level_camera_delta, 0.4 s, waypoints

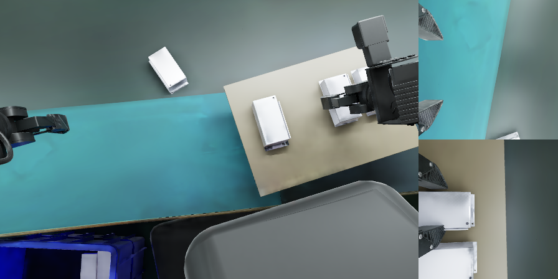R 286 737 234, -8 96 25, 96 0 28, 52. L -309 629 131, -5 98 18, 96 0 28, 85. Camera 867, 0 98 19, 100 0 0

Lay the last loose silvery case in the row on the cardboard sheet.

R485448500503498501510 L500500500500500500501
